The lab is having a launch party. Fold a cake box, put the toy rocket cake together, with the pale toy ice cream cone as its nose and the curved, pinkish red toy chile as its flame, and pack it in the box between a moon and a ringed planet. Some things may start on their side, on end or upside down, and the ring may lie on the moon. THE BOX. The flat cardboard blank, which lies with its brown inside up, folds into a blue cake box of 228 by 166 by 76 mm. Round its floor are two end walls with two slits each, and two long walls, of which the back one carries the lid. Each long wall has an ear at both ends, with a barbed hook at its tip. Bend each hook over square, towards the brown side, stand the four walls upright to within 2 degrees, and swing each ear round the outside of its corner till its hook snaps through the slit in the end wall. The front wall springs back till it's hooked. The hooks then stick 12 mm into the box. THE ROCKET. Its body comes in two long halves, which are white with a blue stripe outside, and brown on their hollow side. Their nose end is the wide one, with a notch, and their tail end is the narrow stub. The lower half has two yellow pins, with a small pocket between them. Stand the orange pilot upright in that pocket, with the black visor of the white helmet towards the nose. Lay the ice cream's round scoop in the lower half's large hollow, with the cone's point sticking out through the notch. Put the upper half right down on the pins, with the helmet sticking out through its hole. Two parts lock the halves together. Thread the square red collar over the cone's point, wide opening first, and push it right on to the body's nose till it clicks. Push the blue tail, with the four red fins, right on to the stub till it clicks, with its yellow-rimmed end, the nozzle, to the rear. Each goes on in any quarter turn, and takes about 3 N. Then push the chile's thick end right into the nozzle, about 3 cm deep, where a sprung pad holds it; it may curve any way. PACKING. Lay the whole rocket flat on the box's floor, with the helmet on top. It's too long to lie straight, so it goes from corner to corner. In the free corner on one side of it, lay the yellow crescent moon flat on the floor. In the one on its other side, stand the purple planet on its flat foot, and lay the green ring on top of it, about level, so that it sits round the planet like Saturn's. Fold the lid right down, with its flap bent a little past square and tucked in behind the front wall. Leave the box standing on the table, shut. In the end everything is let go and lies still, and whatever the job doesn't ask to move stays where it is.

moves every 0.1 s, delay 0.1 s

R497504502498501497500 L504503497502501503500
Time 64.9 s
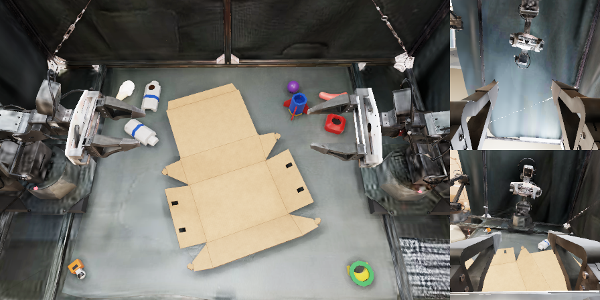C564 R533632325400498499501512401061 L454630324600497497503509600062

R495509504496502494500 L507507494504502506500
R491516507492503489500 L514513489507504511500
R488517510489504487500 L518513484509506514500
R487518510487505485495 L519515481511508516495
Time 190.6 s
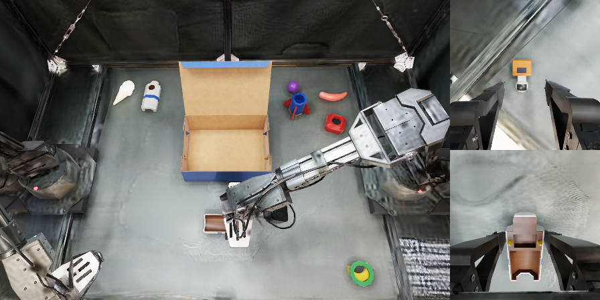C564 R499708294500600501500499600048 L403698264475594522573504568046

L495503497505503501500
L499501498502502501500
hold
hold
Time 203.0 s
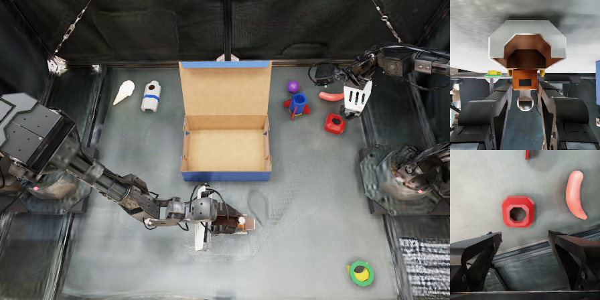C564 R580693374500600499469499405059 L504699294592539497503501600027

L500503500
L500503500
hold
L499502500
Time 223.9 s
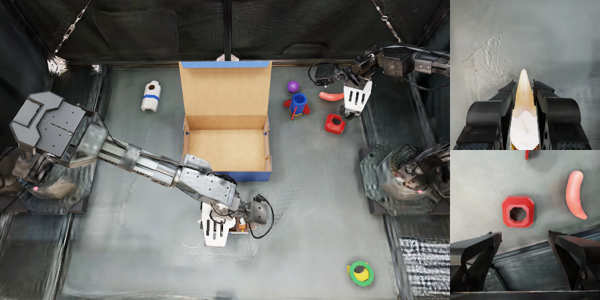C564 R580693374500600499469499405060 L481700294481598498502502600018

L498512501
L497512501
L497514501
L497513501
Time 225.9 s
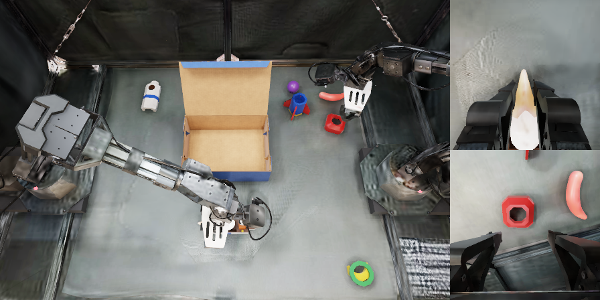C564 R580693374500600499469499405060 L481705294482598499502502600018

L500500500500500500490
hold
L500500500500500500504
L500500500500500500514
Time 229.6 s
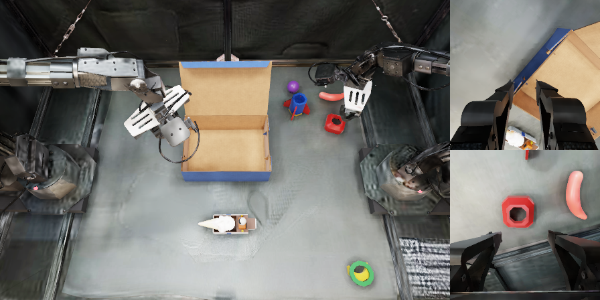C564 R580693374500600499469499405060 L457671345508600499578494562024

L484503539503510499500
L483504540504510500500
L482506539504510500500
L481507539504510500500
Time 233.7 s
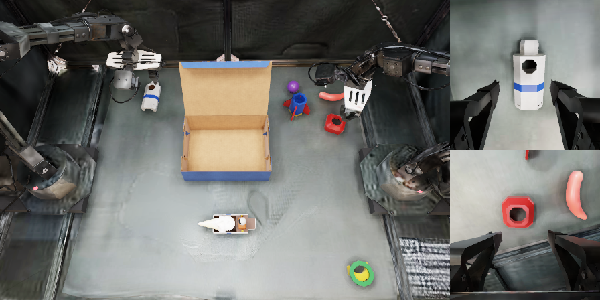C564 R580693374500600499469499405060 L430695401500600500600500494059

L507520488
L505520489
L502518491
L500520493
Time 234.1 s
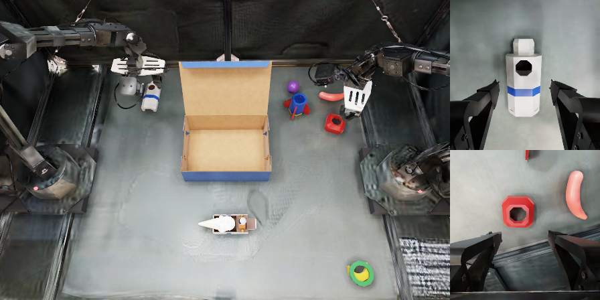C564 R580693374500600499469499405060 L432700400500600500600500494059

L500521494
L500521494
L500519493
L500515493
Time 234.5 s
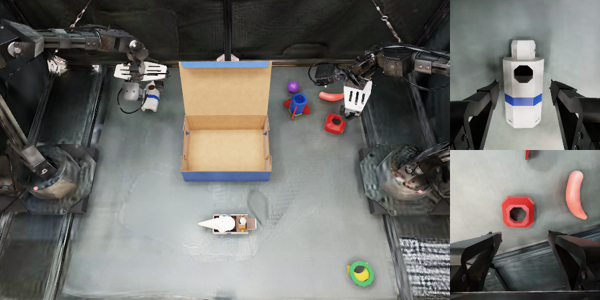C564 R580693374500600499469499405060 L432706400500600500600500494059

L500511494
L500507494
L499505493
L500504492
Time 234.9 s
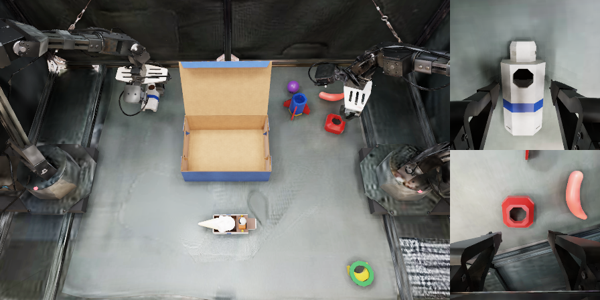C564 R580693374500600499469499405060 L432708400500600500600500494059

L500504492
L500503493
L500503495499501501487
L500502497500501501487
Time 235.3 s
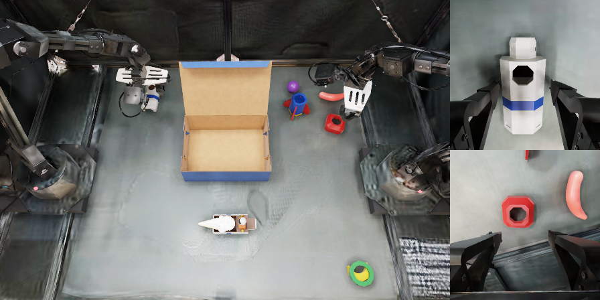C564 R580693374500600499469499405060 L432709399500600500600500494056

L499501498500500501492
hold
hold
hold
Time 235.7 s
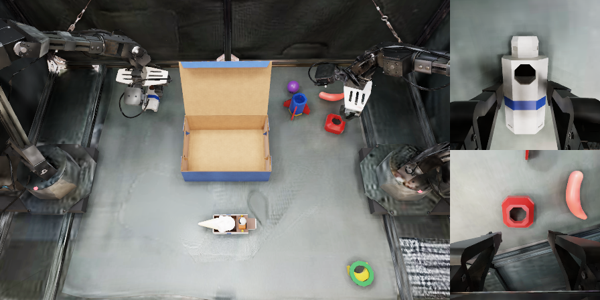C564 R580693374500600499469499405060 L432709399499600500600501494048

L500500500500501500486
L500500500500500500486
L500500500500500500487
hold
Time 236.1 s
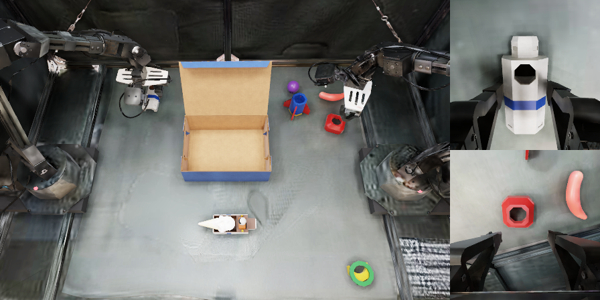C564 R580693374500600499469499405060 L432709399499600500600501494048

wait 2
L500499500
L500490500
L500481500
L503470492501503499490
L508461488502506498490
L513462478503510497490
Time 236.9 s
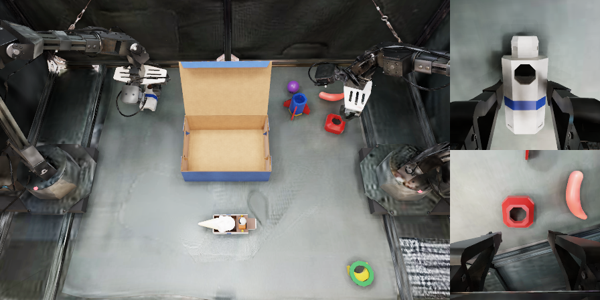C564 R580693374500600499469499405060 L432704396498600499600502492048

L512470469502512498490
L511475467502512498490
L512477467502513498490
L513478466502514498490
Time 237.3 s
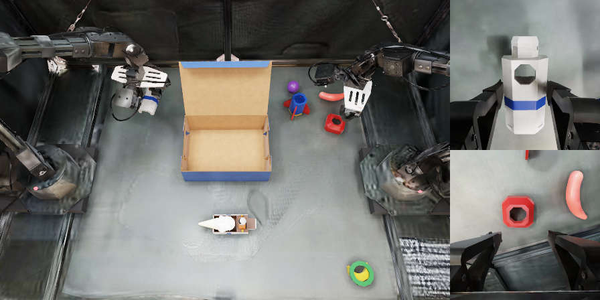C564 R580693374500600499469499405060 L436694386500600501598500478048

L513481469502514498490
L512482469501514498490
L512482468501515498490
L511484472501514498490
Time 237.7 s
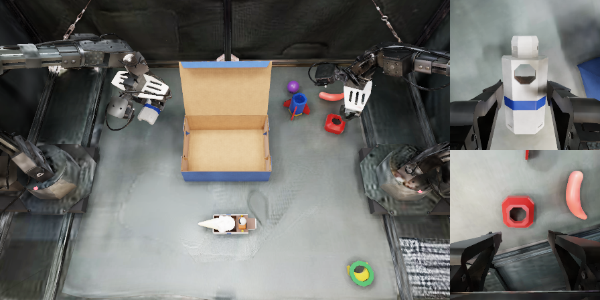C564 R580693374500600499469499405060 L441688374502600502592499461048

L512485470501514498490
L513485468501515498490
L512488472501513498490
L515489472501515499490
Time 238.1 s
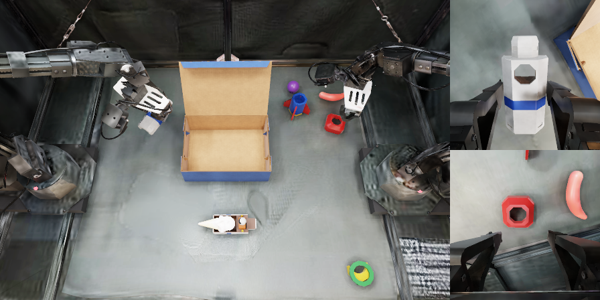C564 R580693374500600499469499405060 L445684363504600503584498445048

L518489472501516499490
L516491476500513500490
L519488475501514499490
L520487472501515499490
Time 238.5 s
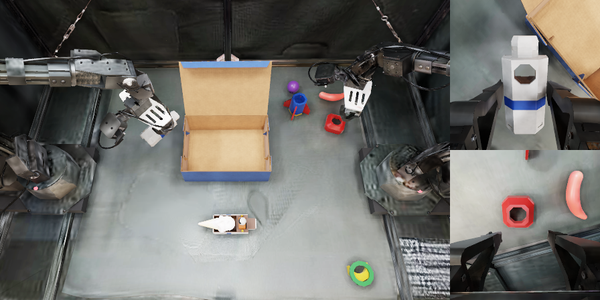C564 R580693374500600499469499405060 L449682353504600502573499431048

L518489475500513499490
L521492475500513499490
L525494474500514500490
L525495474500514500490
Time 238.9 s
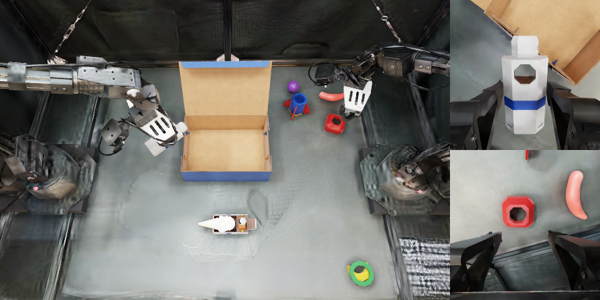C564 R580693374500600499469499405060 L455679344504600502560499420048

L526496472500514500490
L527497472500513501490
L527497471500513501490
L528498470500513501490
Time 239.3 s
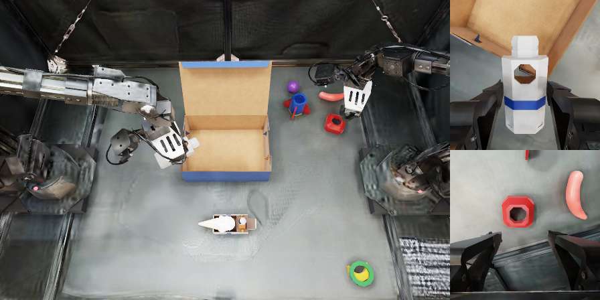C564 R580693374500600499469499405060 L463679334502600501546500411048

L529500469500513501490
L530501469500513500490
L531501470500512500490
L531502470500511500490
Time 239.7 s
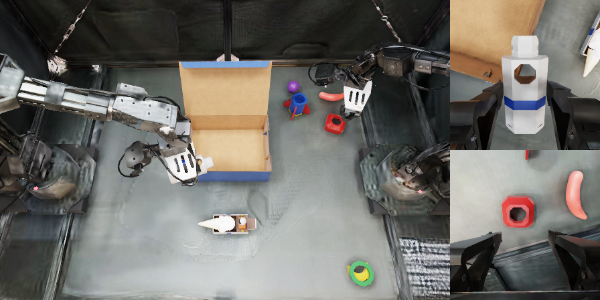C564 R580693374500600499469499405060 L472680323500600501531501405048

L531503470500511500490
L531504469500511500490
L531505469500510499490
L530505469500510499490
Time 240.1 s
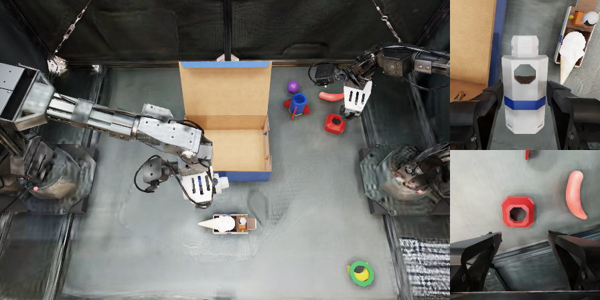C564 R580693374500600499469499405060 L481684312498600501518501402048

L529505471499509499490
L527505475500508498490
L524503479500506498490
L521501484500505498490
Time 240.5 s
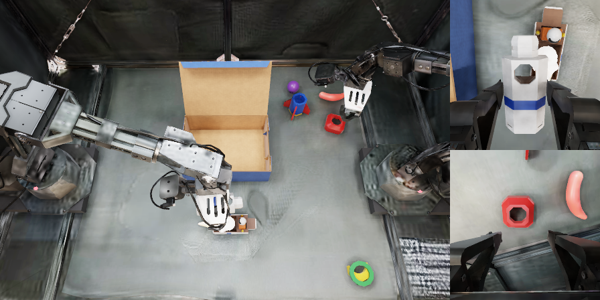C564 R580693374500600499469499405060 L489688302497600501508501400048

L518500487499504498490
L515498490499503498490
L513497491499503498490
L511496491499502497490
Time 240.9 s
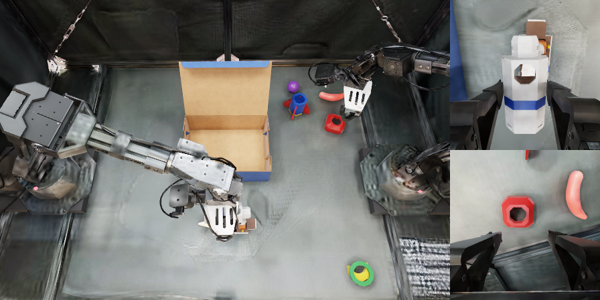C564 R580693374500600499469499405060 L494690298497600501503501400048

L511495493499502497490
L511495493499502497490
L510496493500502498490
L510495494
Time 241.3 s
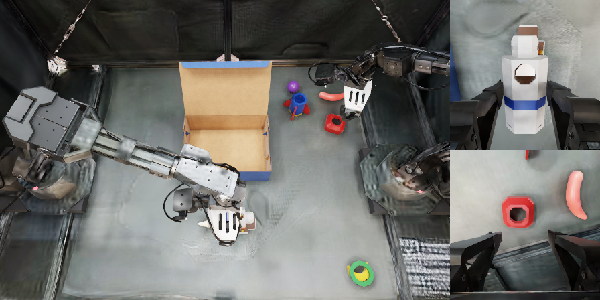C564 R580693374500600499469499405060 L496692296497600501501501400048

L508493495
L507492499
L505492500
L505492500
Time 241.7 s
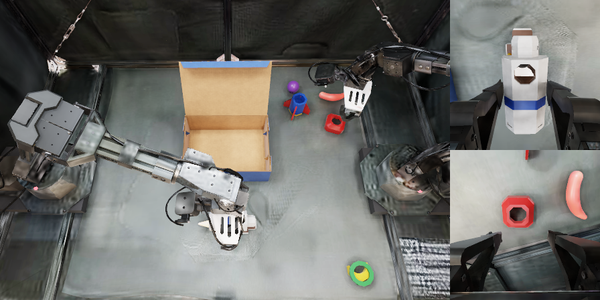C564 R580693374500600499469499405060 L497692294497600501500501400048

L505492500
L505492500
L505493500
L503494501
L502496501
L502497501
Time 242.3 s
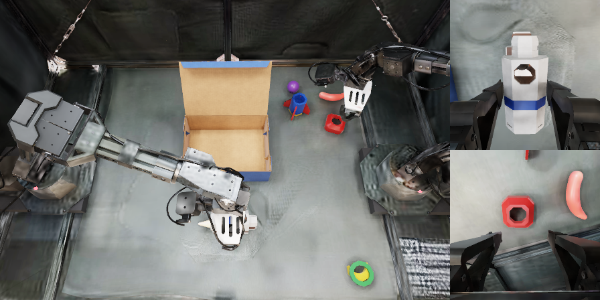C564 R580693374500600499469499405060 L498691294498600501500501400048

L501497501
L501498501
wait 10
L500501501
L500501502
L501503502501500499490
L501506503
L500510503
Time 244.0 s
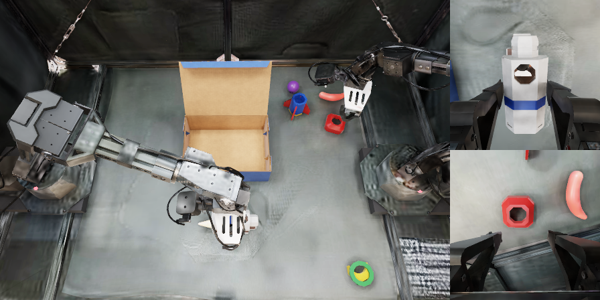C564 R580693374500600499469499405060 L498691294500600501499501400048

L498514502
L497517502
L496519502
L496519503
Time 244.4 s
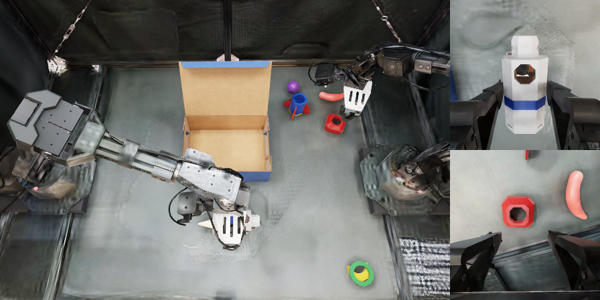C564 R580693374500600499469499405060 L499692294502600501499501400048

L496519503
L495521503501499503490
L495522503501499503490
L494521502501499503490
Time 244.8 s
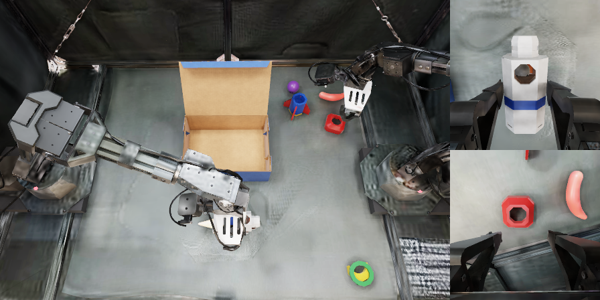C564 R580693374500600499469499405060 L500694294503600501499501400048

L493522502501499504490
L493523503501499504490
L491524503501499505490
L491523503501499505490
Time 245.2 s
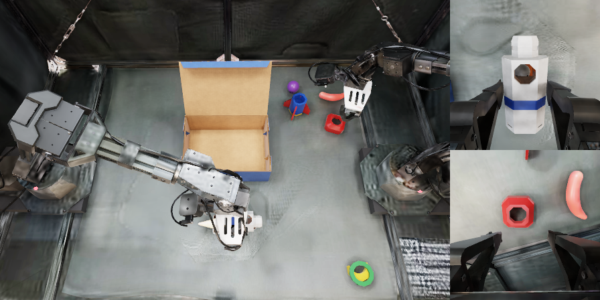C564 R580693374500600499469499405060 L501694294506600501499501400048

L489524503501499506490
L490524503501499506490
L489524503501499506490
L489524503501499506490
L489524503501499506490
L489523503501498506490
L489523503501499506490
L490521502501499506490
L491518502501499505490
L494514502501499504490
L496509501501500502490
L497505501
L499501500500500501490
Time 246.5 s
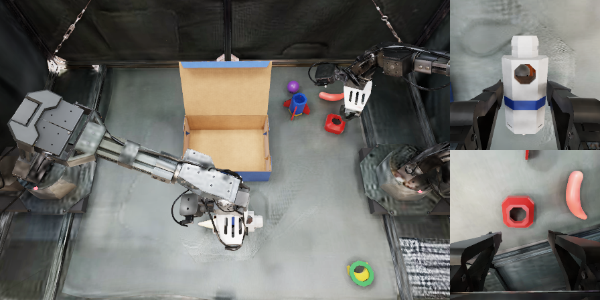C564 R580693374500600499469499405060 L501694294506600501499501400048

L498498501
L499496501
L496495501500499502490
L494496502501499504490
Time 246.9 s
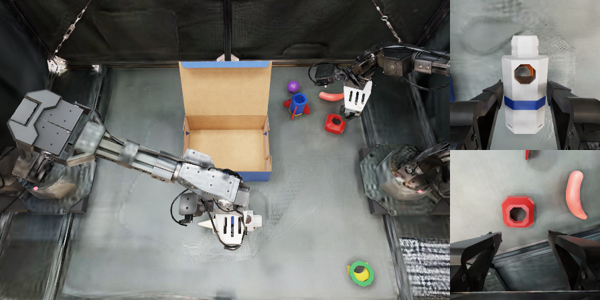C564 R580693374500600499469499405060 L500693294505600501499501400048

L495497501501499503490
L495499501501499503490
L495500501
L497500501
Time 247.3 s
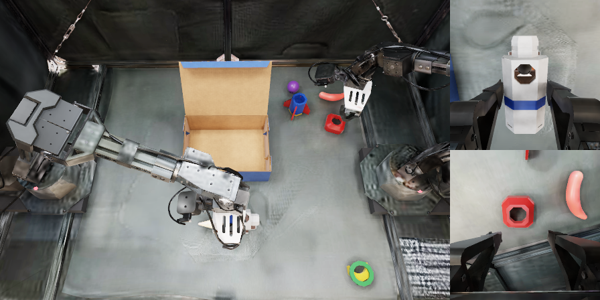C564 R580693374500600499469499405060 L499692295501600502499502400048

L498501501
L498502501
L498502501
L498502501
L498502501
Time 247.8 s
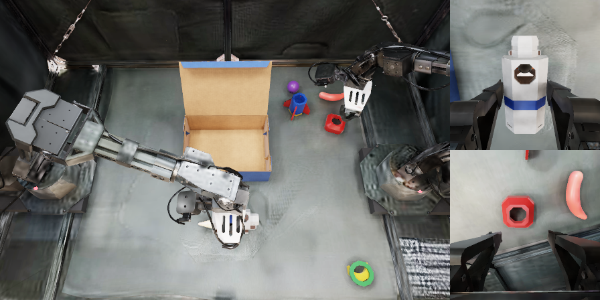C564 R580693374500600499469499405060 L499691295501600502500502400048

L498501500
L498502500
L499502501
hold
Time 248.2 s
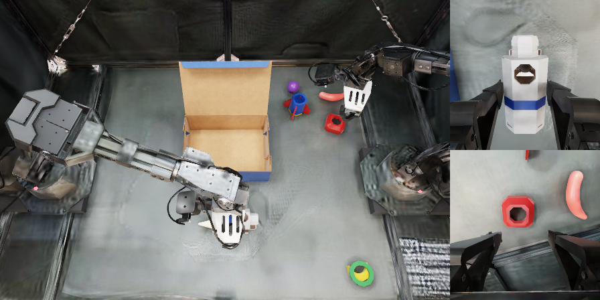C564 R580693374500600499469499405060 L498692295501600502500502400048

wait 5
L499501500
L498502500
L498503500
L499503500
L500503501
L499504500
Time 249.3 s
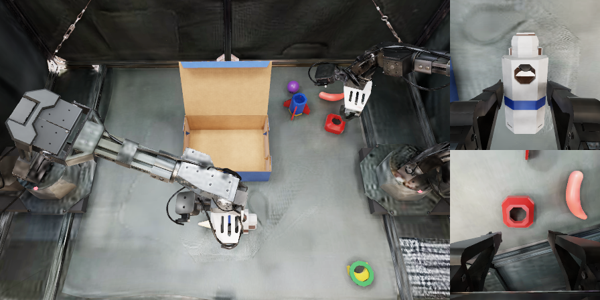C564 R580693374500600499469499405060 L497693295500600502500502400048

L500505500
L500506500
L500506500
L499508500
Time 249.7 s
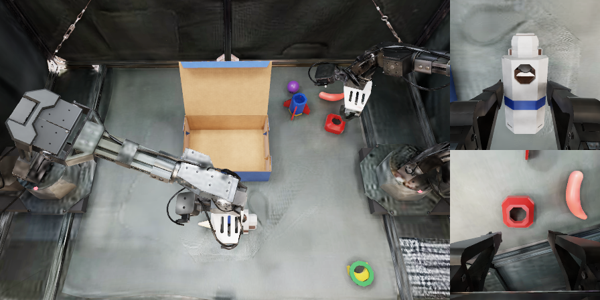C564 R580693374500600499469499405060 L498694295501600502500502400048

L499510500
L499511500
L500513500
L499512500
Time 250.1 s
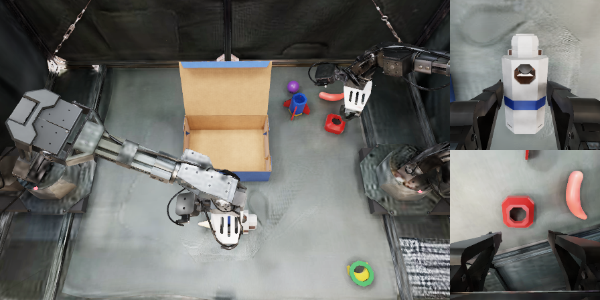C564 R580693374500600499469499405060 L498695295502600502500502400048

L499514500
L499515501
L499515501
L499513501
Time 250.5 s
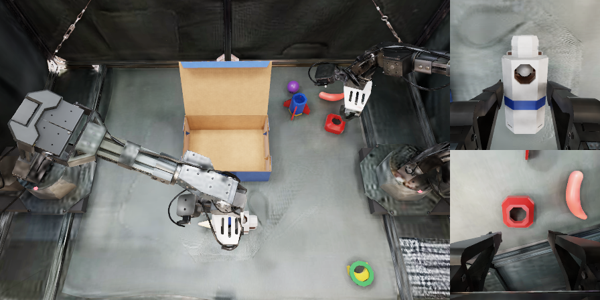C564 R580693374500600499469499405060 L498697295502600502500502400048

L498512501
L498511501
L498509501
L498509501
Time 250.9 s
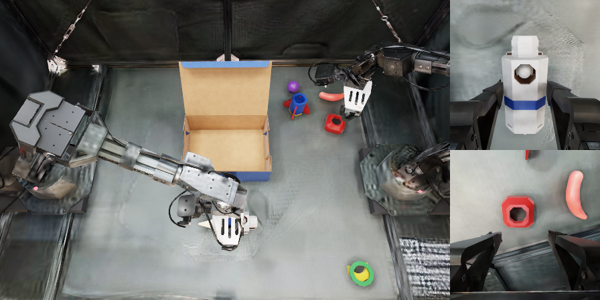C564 R580693374500600499469499405060 L498698295502600502500502400048

L498509500
L498509501
L498506500
L499504500
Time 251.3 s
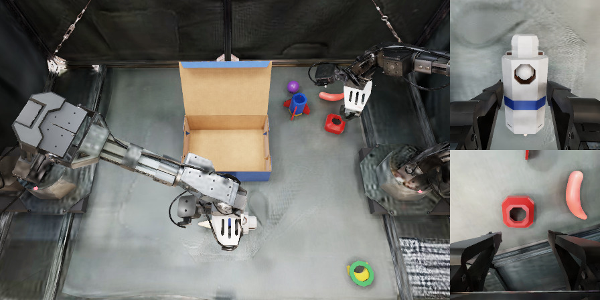C564 R580693374500600499469499405060 L498699295501600502500502400048

L499502500
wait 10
L501501500
hold
L501502500
L501503499
L501504500
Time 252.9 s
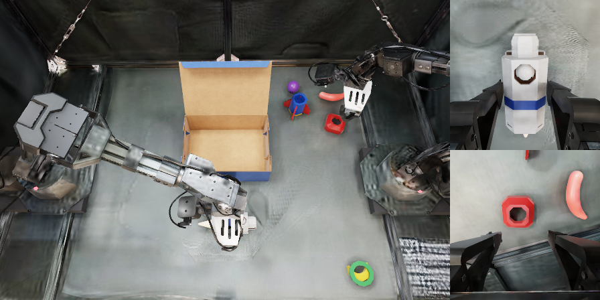C564 R580693374500600499469499405060 L498701295501600502500502400048

L501506500
L501506500
L500506500
L500505501
